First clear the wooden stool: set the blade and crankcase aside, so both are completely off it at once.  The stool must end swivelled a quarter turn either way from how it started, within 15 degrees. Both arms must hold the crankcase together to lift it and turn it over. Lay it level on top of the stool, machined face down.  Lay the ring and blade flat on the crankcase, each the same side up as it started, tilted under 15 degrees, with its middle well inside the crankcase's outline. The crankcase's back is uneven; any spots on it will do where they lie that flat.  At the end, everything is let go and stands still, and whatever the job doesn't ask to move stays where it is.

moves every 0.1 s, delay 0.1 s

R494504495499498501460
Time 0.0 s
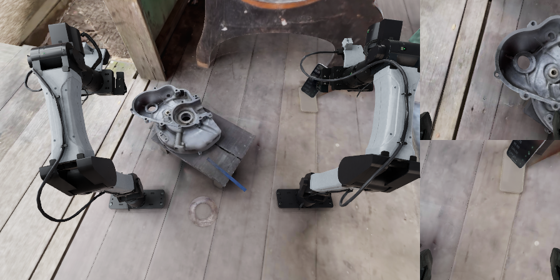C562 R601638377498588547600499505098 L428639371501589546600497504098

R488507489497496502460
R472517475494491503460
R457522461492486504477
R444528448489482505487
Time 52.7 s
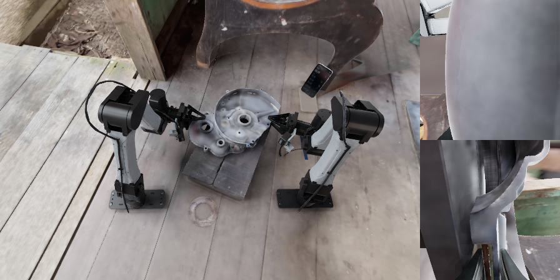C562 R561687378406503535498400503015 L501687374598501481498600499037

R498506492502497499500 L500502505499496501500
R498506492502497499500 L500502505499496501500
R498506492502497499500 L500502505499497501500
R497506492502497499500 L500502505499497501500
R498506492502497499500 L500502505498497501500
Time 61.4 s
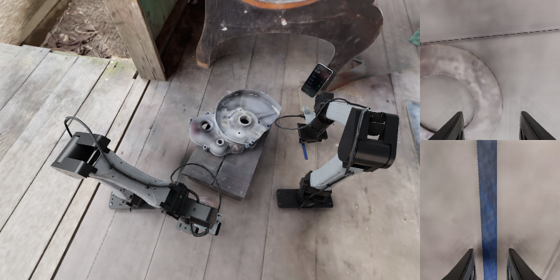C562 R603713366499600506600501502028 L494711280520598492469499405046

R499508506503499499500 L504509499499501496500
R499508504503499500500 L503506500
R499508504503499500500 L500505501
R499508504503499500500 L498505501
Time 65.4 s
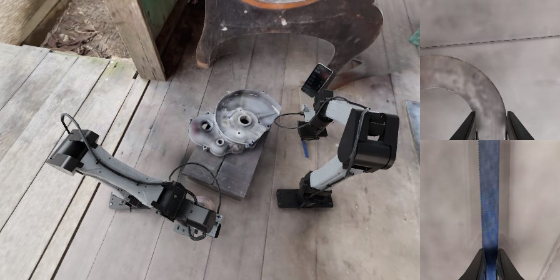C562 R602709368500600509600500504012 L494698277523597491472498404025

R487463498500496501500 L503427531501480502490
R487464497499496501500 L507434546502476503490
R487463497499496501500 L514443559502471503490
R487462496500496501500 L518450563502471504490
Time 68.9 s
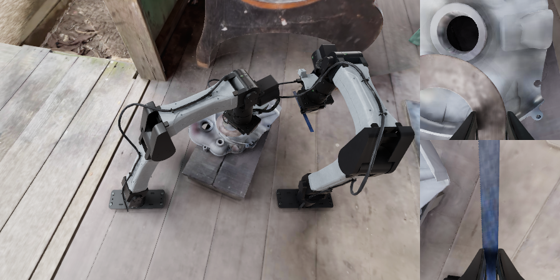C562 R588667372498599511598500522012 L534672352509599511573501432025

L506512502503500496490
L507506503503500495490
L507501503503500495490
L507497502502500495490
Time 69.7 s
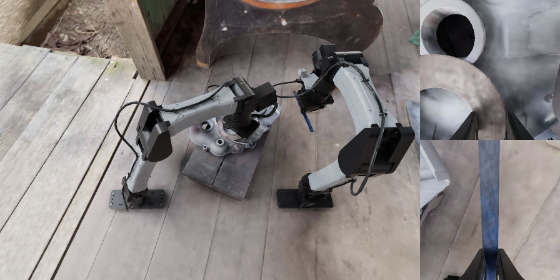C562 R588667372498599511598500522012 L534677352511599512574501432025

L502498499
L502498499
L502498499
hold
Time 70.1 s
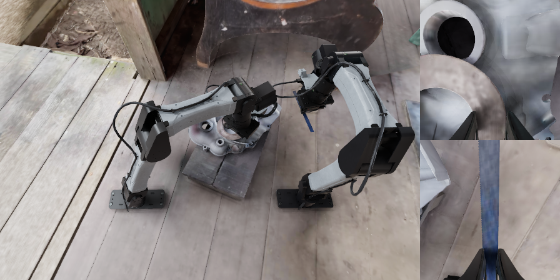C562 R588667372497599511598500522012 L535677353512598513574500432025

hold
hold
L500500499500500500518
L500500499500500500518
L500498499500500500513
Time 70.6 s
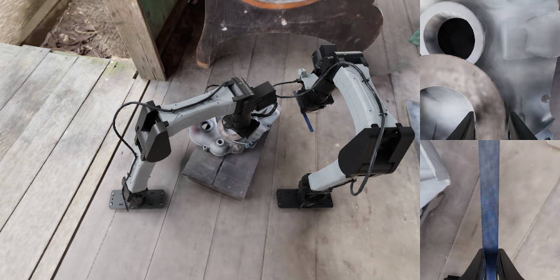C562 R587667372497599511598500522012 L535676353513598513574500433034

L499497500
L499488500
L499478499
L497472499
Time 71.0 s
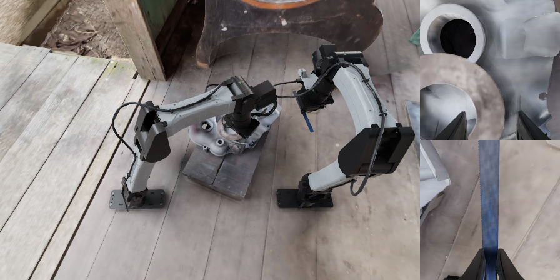C562 R587667372497599511598500522012 L535673353514598514574499433041

L493477498498500503500
R496500501 L476492498496498506500
R493499502 L463503500495496508500
R478497505501498500500 L439509503495492508500
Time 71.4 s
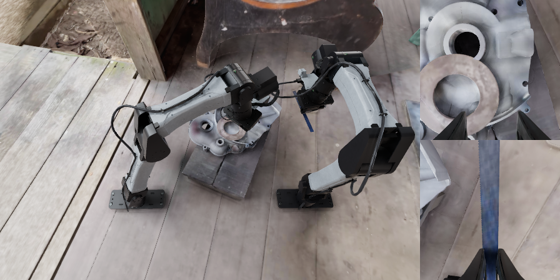C562 R587667372497599511597500522012 L534663353517597516574498433041

R466495508501497500500 L424503507496490505500
R452495512500496500500 L416497509498489502500
R446497515498496500500 L419494512500489499500
R444502514497498499500 L421499512500490500500
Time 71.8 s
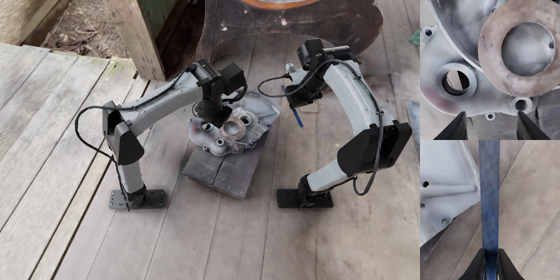C562 R574663376494599516595501530012 L508664356509599513584500445041

R445506513497499498500 L422503511498491501500
R447510511497500497500 L424504511498492501500
R449513513497500497500 L424504510497493501500
R451516514497501496500 L437504507497496501500
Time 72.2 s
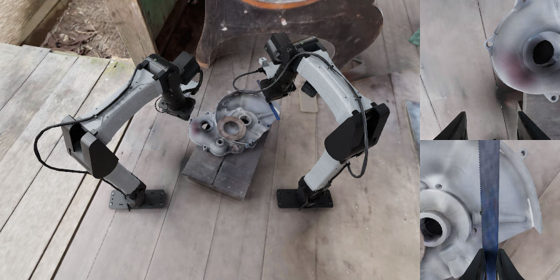C562 R553662381491598515593503538012 L480663362507598516592499461041

R451517515498501496500 L450504505497499501500
R458517512498501496500 L472506500496503501500
R465516510498501496500 L487507497495505501500
R481514507498502495500 L497506496495505501500
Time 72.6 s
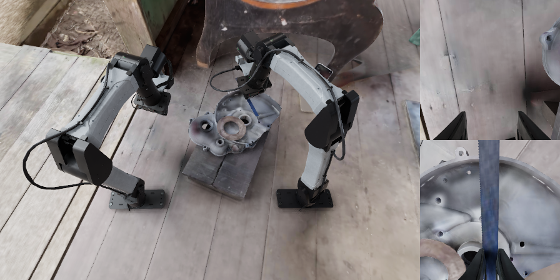C562 R536665386490598515591503541012 L463662366506598517595500468041

R491512505498502495500 L500506496496504501500
R500511501498502495500 L500505496496503501500
R503511500498502495500 L500505496496503501500
R503511500498502495500 L500505496496502501500
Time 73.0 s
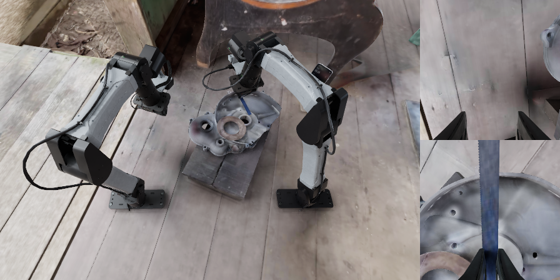C562 R531665388490598515591504541012 L463662365506598517594500466041

R503511500498502495500 L501505497496502501500
R503511501498501495500 L501505498497501500500
R503511501498501495500 L500504499
R502510501499501496500 L500504500
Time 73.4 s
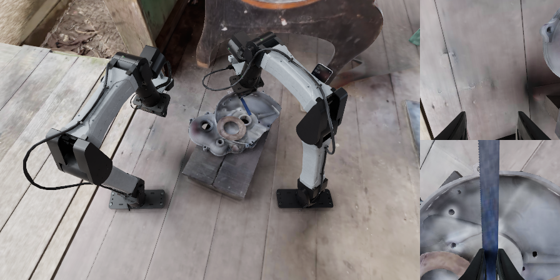C562 R532666388491599514592503540012 L463663364506599515593500464041

R502507501 L500503500
R501503500 L500502501
R501503500
R501503499
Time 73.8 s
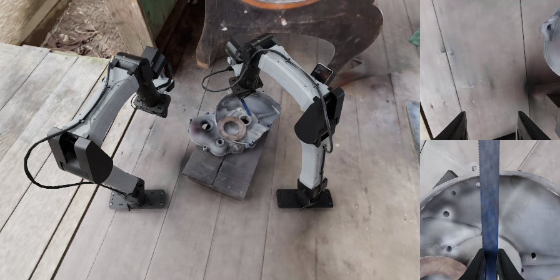C562 R532668388494599514592500539012 L463663364506599513593499464041

R500503499
hold
hold
hold
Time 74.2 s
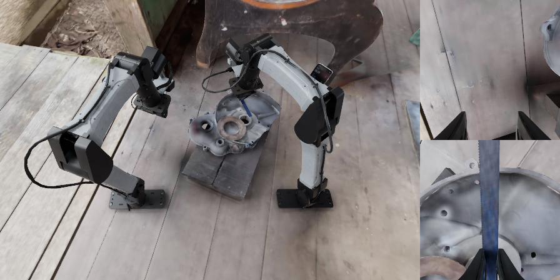C562 R532668388494599513592500539012 L463664364506599513593499464041

hold
hold
hold
R500502500
R500506500
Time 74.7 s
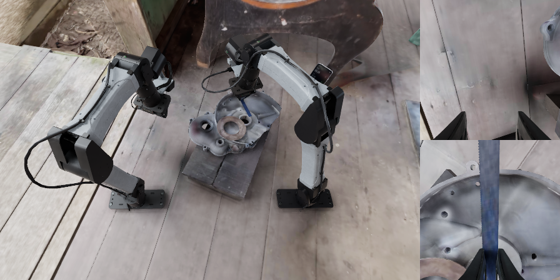C562 R532669388494599514592500539012 L463664364506599513593499464041

R500513500
R500517501
R499516502
R497510503503500503500
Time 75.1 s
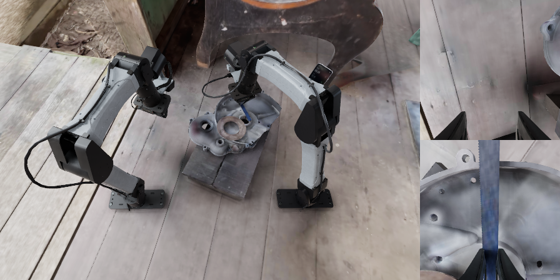C562 R533676387497599510592499539012 L463664364506599513593499464041

R497501504504500504500
R497501504503500503500
R498501503
R498501502
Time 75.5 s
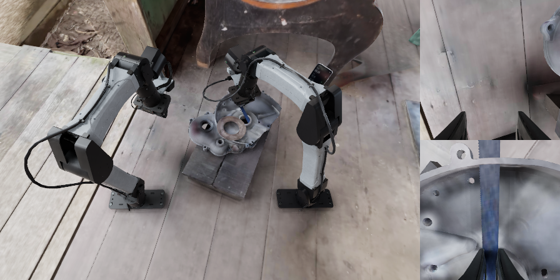C562 R533678387496599511592499539012 L463664364506599513593499464041

R498501502
R498501503
R498501503
R498501502
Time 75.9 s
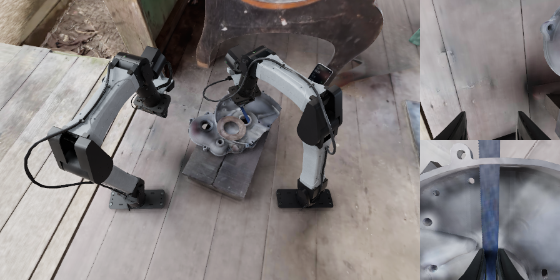C562 R533678387496599512592499539012 L463664364506599513593499464041

R498501502
R498501502
R498501502
R498501502
R498500502
R498501502
R498500502
R498500502501500501519
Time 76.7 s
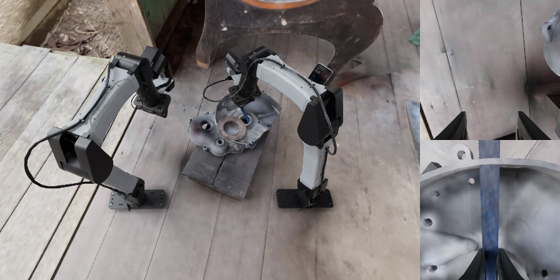C562 R533678387495599512592500539012 L463664364506599513593499464041

R499500502501500501519
R501497500500500500511
R503493496
R504484495
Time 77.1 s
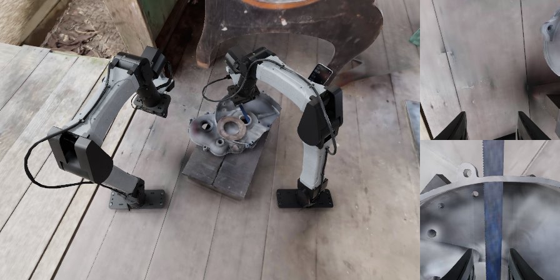C562 R531679389493599515592501539030 L463664364506599513593499464041

R504475495
R506470495
R509472492497501497500
R524482490495505496500
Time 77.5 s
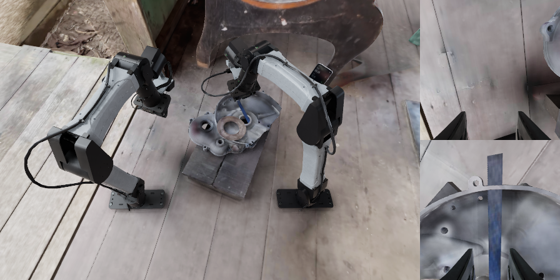C562 R530671391491598518592501539030 L463663365506599513593499464041

R538490489494509496500
R561494489495516496500
R580489489497522498500
R587481490500525500500
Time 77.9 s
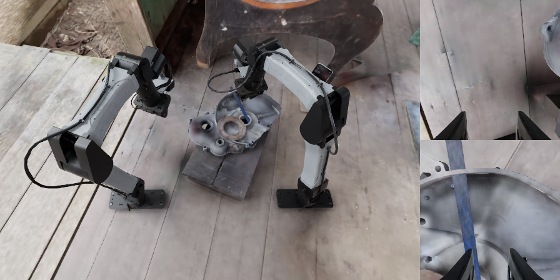C562 R541672389496599513595500530030 L463663365506599513593499464041

R585477493503525501500
R567482494503520500500
R552488493501516499500
R530492492500509499500
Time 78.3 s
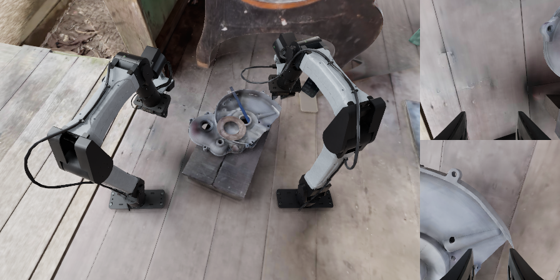C562 R567668389499599516600501503030 L463663365506599513593499464041

R516493491500504499500
R508492491
R506490492
R505490492
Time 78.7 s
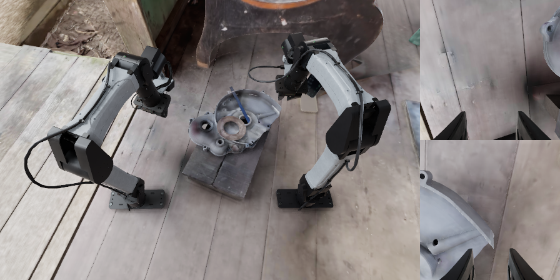C562 R572668388500599515600501498030 L463663365506599513593499464041

R505490491
R505491493
R504495494
R503499496
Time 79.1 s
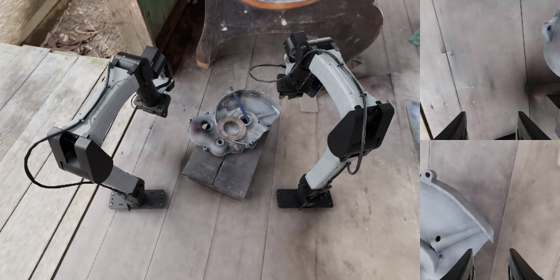C562 R572666387499598518600501498030 L463663365506599513593499464041

R502500498
hold
hold
hold
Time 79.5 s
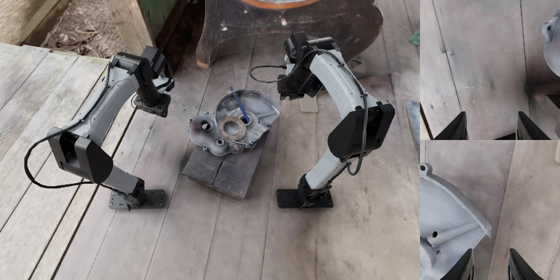C562 R573666386500599516600500498030 L463663365506599513593499464041

hold
R499499502
R499499502
hold
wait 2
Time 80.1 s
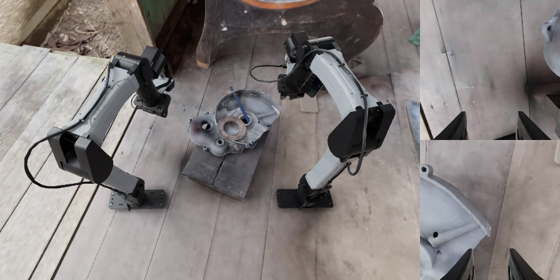C562 R573665386500599517600500498030 L463663365506599513593499464041

hold
hold
hold
hold
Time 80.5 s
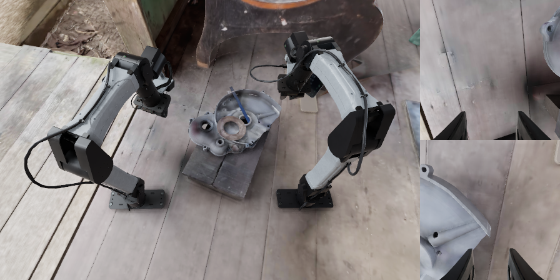C562 R573665386500599517600500498030 L463663365506599513593499464041

hold
hold
hold
hold
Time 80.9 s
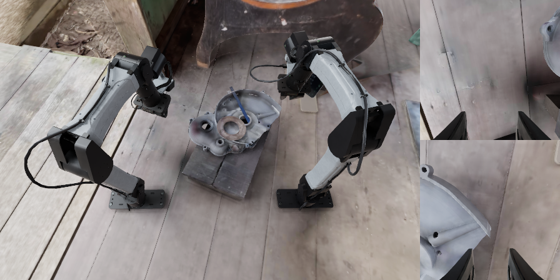C562 R573665386500599517600500498030 L463663365506599513593499464041

hold
hold
hold
hold
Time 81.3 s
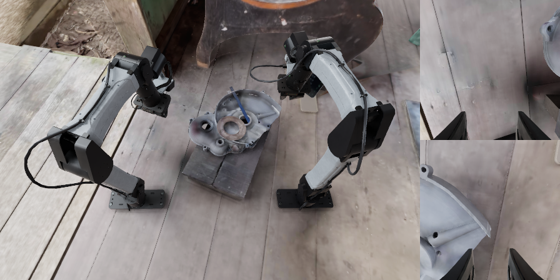C562 R573665386500599517600500498030 L463663365506599513593499464041

done
